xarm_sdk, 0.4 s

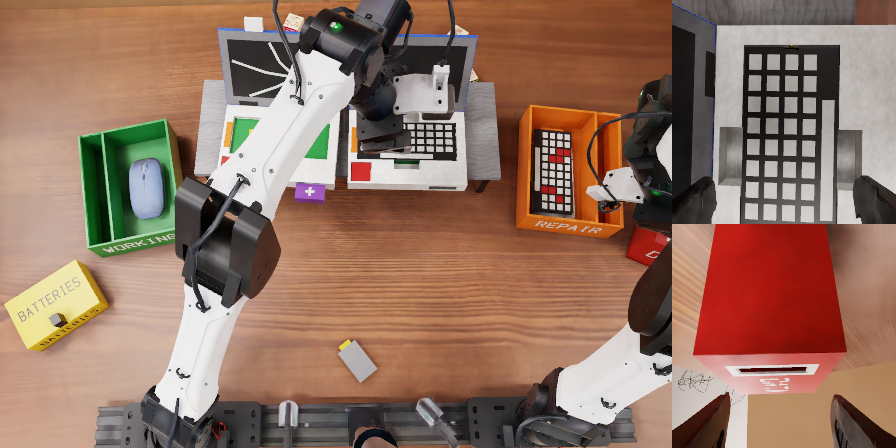R 275 -468 118, -26 -59 -76, 90 -43 3, 50. L 414 -64 159, 3 -46 -89, -100 4 -5, 71. Camera 24 27 902, 31 1 -95, -2 -100 -2
right.set_servo_cartesian([274.6, -468.4, 118.2, 177.8, 40.2, 62.9])
right.set_gripper_position(450)
left.set_servo_cartesian([414.4, -64.1, 158.8, -176.9, -27.3, -93.6])
left.set_gripper_position(642)

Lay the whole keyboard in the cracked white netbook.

right.set_servo_cartesian([272.9, -467.2, 131.5, 174.9, 40.5, 60.9])
right.set_gripper_position(451)
left.set_servo_cartesian([415.1, -67.5, 144.4, -177.2, -27.3, -93.8])
left.set_gripper_position(650)
